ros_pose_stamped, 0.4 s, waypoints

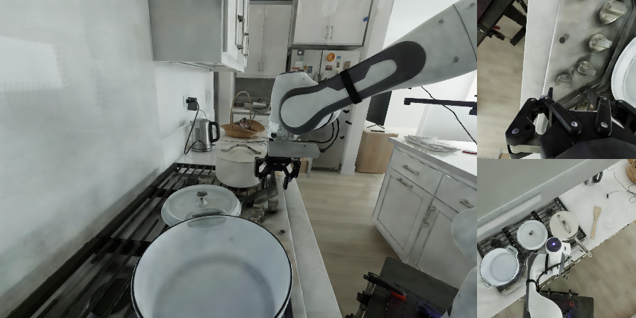R 520 53 104, 5 -1 -100, 67 74 3, 70. Camera 196 586 426, 63 -69 -35, -73 -68 3
pose: {position: {x: 0.5199, y: 0.0527, z: 0.1041}, orientation: {x: 0.362, y: 0.932, z: 0.007, w: 0.026}}
gripper: {position: 0.0701}

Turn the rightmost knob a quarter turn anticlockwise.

pose: {position: {x: 0.5238, y: 0.0393, z: 0.0988}, orientation: {x: 0.445, y: 0.896, z: -0.002, w: -0.003}}
gripper: {position: 0.0704}
